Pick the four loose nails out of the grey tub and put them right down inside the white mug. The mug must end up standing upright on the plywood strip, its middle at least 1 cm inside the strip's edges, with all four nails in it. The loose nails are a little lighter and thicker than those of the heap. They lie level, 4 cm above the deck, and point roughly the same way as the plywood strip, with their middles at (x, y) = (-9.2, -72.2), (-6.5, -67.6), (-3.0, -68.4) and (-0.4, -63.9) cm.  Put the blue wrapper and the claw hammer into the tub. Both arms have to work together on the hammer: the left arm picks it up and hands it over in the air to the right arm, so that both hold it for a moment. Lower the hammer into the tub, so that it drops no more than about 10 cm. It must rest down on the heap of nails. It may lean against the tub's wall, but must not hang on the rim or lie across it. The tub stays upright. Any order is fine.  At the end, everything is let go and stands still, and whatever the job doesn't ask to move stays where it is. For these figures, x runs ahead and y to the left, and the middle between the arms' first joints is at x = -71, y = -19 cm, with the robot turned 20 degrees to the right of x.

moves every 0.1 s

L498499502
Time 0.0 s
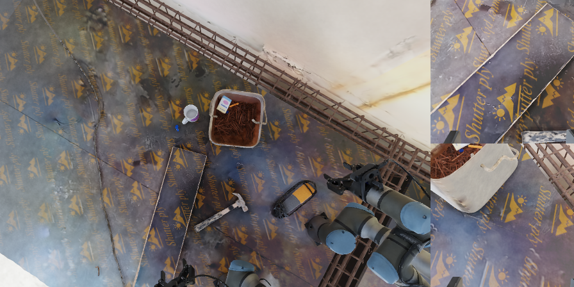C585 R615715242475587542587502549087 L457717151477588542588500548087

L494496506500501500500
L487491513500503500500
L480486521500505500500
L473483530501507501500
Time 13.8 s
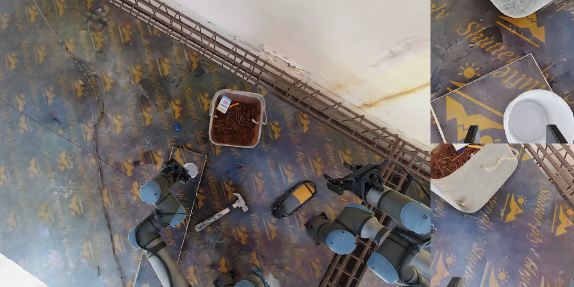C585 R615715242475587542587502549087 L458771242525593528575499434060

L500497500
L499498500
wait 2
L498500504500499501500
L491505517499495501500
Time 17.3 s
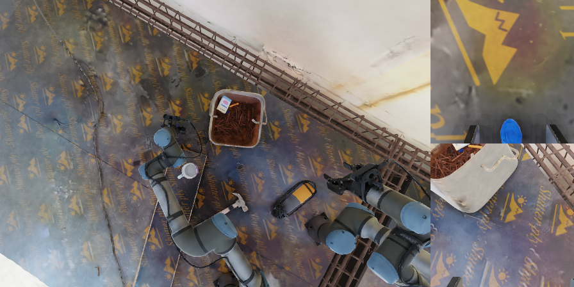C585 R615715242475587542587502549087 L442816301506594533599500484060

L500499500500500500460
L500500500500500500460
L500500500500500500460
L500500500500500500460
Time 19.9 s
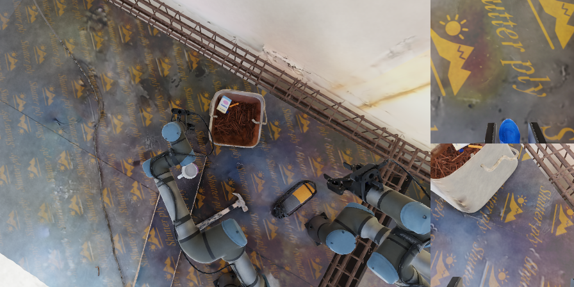C585 R615715242475587542587502549087 L461788301506596528599498486030

L592388480493498500490
L586396472493498500490
L571415470495498501490
L546445477497499500490
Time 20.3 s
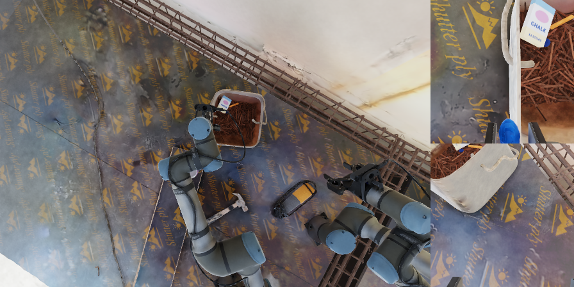C585 R615715242475587542587502549087 L490753291505598520599497488030

L521476489
L505495497
hold
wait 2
L523537502493500500490
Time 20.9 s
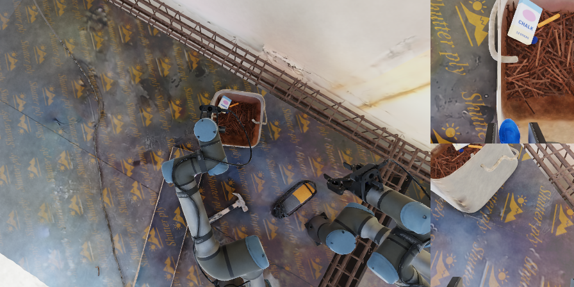C585 R615715242475587542587502549087 L494750289506598519599497488030

L573619499479499502490
L567611499481499502490
L587641483476500505490
L572616476480501506490
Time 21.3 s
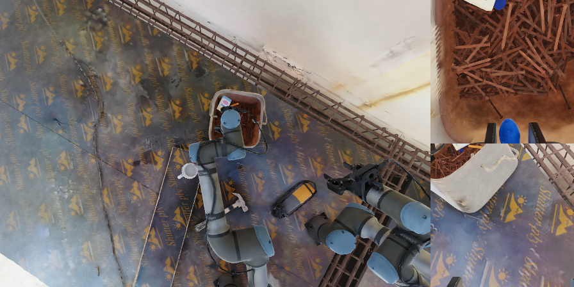C585 R615715242475587542587502549087 L515784288503600499599497490030

L561596478483501505490
L515527492495500502490
L499502499
hold
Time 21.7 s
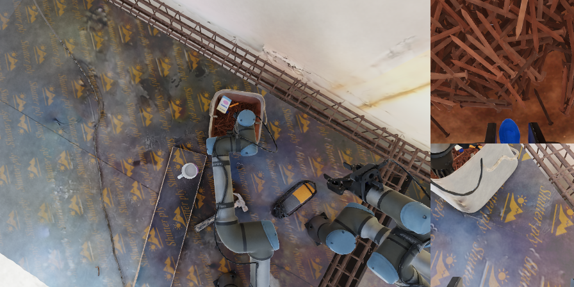C585 R615715242475587542587502549087 L530807283498599484599500489030

L500502500
L500503500
hold
hold
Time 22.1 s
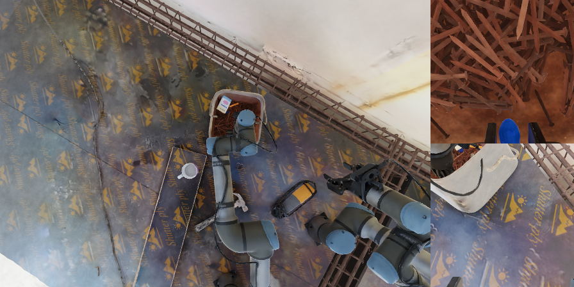C585 R615715242475587542587502549087 L530808283498599484599500489030

L500500500500500500516
L500500500500500500516
L500500500500500500516
L500500500500500500512
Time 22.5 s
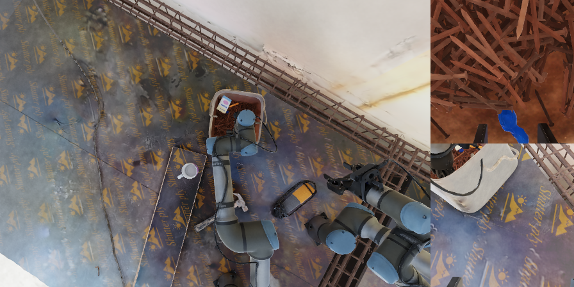C585 R615715242475587542587502549087 L530808283498599484599500489046

hold
hold
hold
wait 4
L500494501500500500514
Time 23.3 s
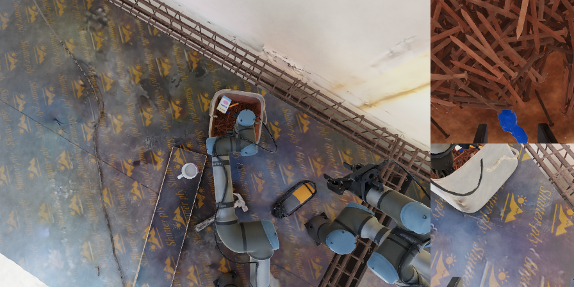C585 R615715242475587542587502549087 L530808283498599484599500489046

L500488501500500500514
L500484502500500500513
L500484502
L500489502
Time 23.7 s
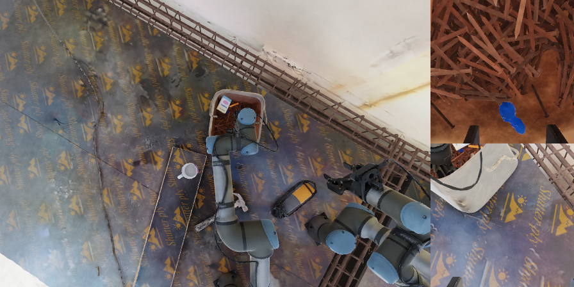C585 R615715242475587542587502549087 L530802284498599484599500489060

L500496501
L501500500
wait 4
L486472500503498500500
L455413495510493499500
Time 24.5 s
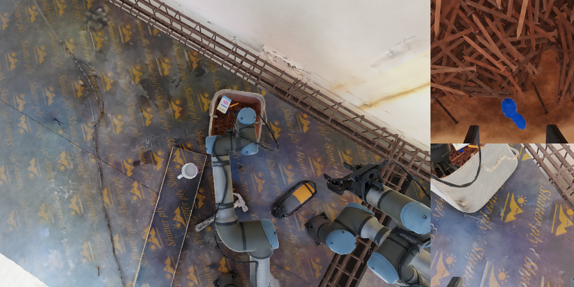C585 R615715242475587542587502549087 L527796284498599486600500491060

L430361484516488499500
L448397486512491500500
L468431486508493500500
L488475494503497500500
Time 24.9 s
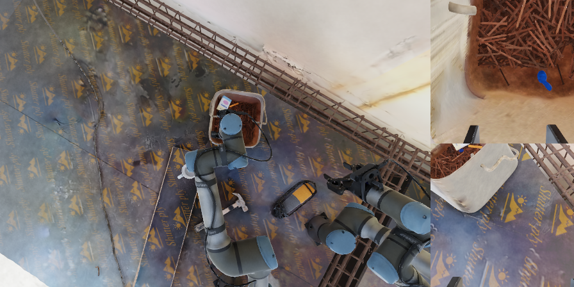C585 R615715242475587542587502549087 L510761279500600500600500502060

L491480494503498500500
hold
hold
hold
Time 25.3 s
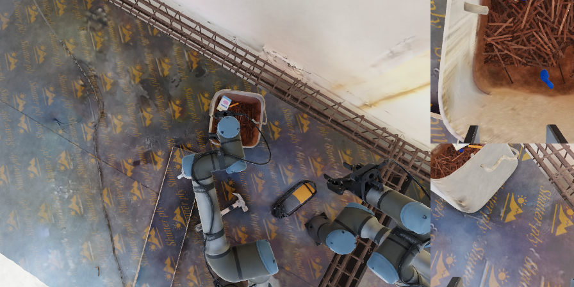C585 R615715242475587542587502549087 L509759278500600502600500503060

hold
L491499497
L468499489499498499500
L435500474498496498500
L406502457498493496500
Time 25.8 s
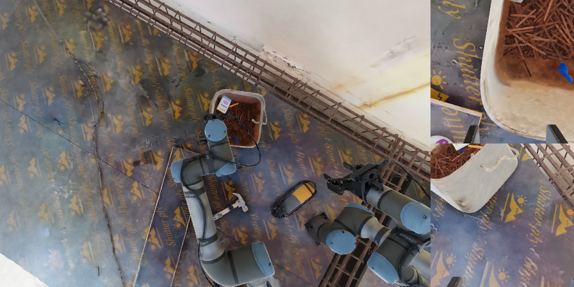C585 R615715242475587542587502549087 L493759272501600500600499506060

L388503438498492495500
L381505421499491495500
L385508405499491494500
L396511395500490494500
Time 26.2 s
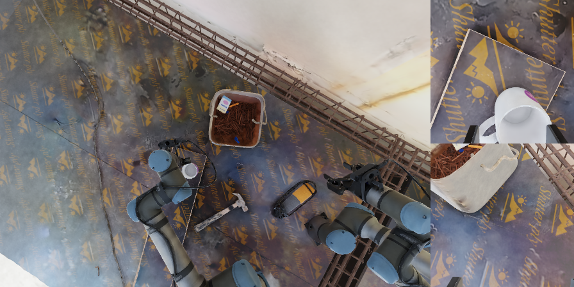C585 R615715242475587542587502549087 L451761243508600499598492517060

L413512392500490494500
L432513396501491495500
L452513408501493496500
L468511429502494497500
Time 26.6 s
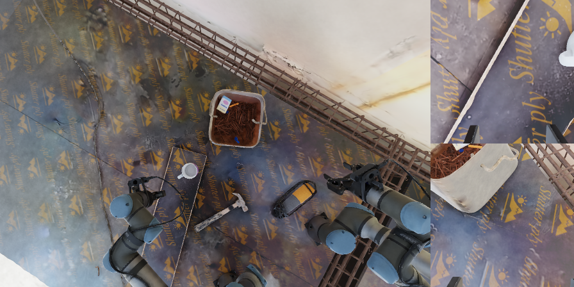C585 R615715242475587542587502549087 L427766206514599501595486527060

L483507456501496498500
L493503481
L499502495
hold
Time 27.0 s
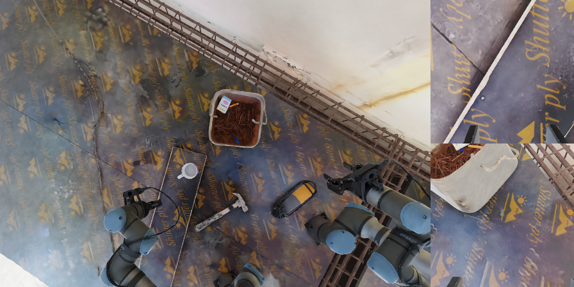C585 R615715242475587542587502549087 L424767199516599502594485530060

hold
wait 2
R495501504
R482502514499503500500
R461506529498507499500
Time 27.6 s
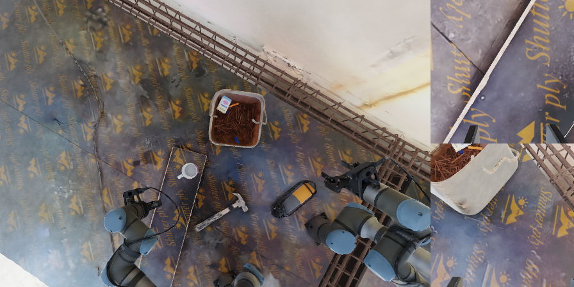C585 R611716245476587542588502547087 L424768198516599502594485530060

R441512543497510499500
R423522551497512499500
R410533554497513499500
R400545552498514498500
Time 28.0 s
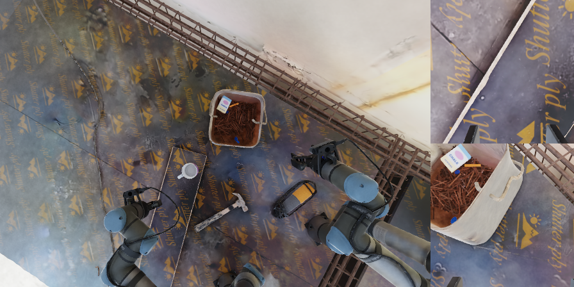C585 R583725264483589542594502533087 L424768198516599502594485530060

R397556548498514498500
R399564540499514499500
R407568531500513499500
R421564522501511499500
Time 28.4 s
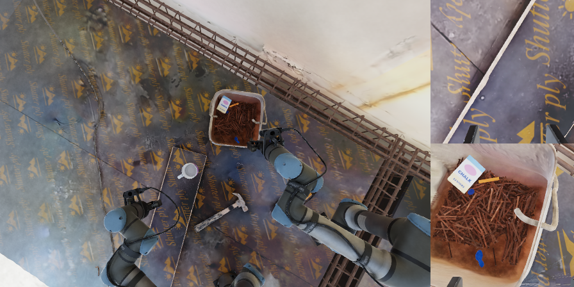C585 R547748278492590543599501516087 L424768198516599502594485530060

R440554514501508499500
R463535508501505500500
R484516503
R496503501
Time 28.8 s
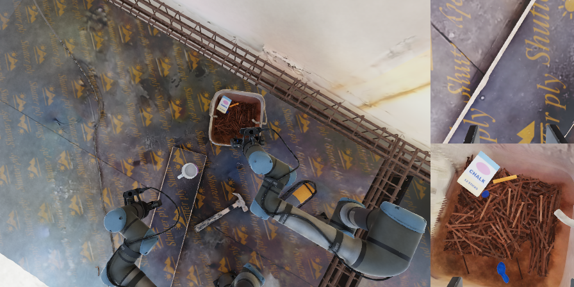C585 R535760281495590544599500510087 L424768198516599502594485530060

hold
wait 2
R497510507500503500500
R494536524501511500500
R493569543503521499500
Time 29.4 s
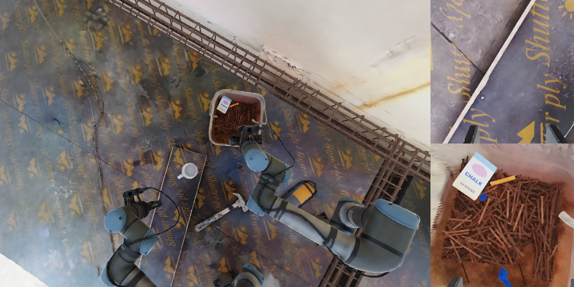C585 R533768286499589545600500502087 L424768198516599502594485530060

R496591554504527499500
R500591549505526499500
R503567534504518500500
R503533515502508500500
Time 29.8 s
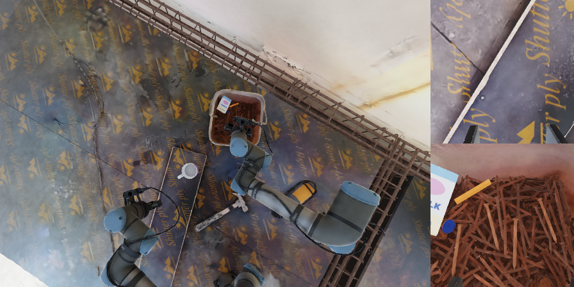C585 R533796302513587548597500474087 L424768198516599502594485530060

R502508505
hold
hold
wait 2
R501505503500501499460
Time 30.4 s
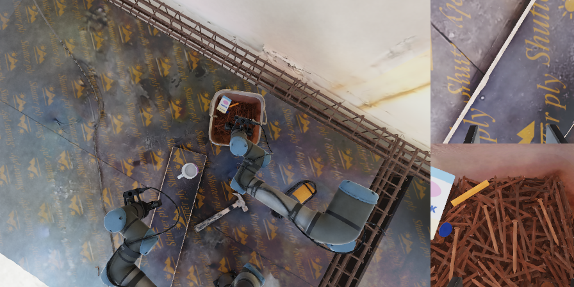C585 R533797302513587548596500473087 L424768198516599502594485530060

R502510505500501499460
R503513507500501500460
R503511507500501500460
R503511506500501500466
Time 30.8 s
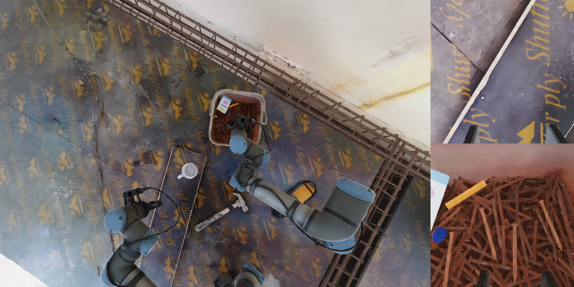C585 R534801305514587548596500472040 L424768198516599502594485530060

R502510505500501500473
R502509505500500500485
R502509504
R502507504
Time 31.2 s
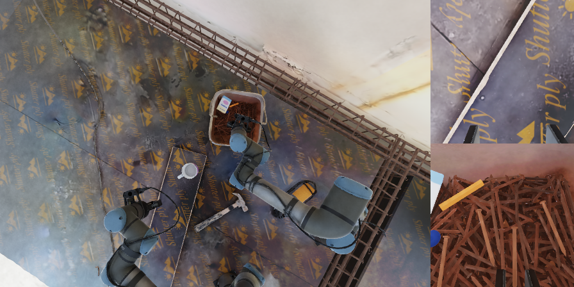C585 R535804306514587548596500472019 L424768198516599502594485530060

R501506504
R501505503500501500500
R501505503
R501505502
